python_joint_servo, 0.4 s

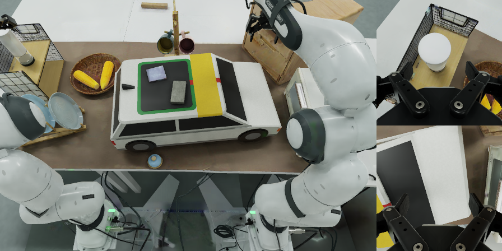R joints -10 7 16 -80 -1 85 12, 570 -310 361, -1 1 -100, -10 -100 -1, 87. L joints 9 6 19 -96 -5 136 3, 637 736 348, 50 28 -82, 49 -87 0, 88. Camera -130 -46 979, 48 2 -88, 1 -100 -2
right.servo_j([-0.183, 0.118, 0.286, -1.396, -0.009, 1.492, 0.215])
right.gripper.move(0.087)
left.servo_j([0.166, 0.112, 0.329, -1.674, -0.095, 2.382, 0.054])
left.gripper.move(0.088)

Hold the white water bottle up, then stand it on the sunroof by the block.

right.gripper.move(0.088)
left.servo_j([0.181, 0.182, 0.329, -1.660, -0.132, 2.432, 0.075])
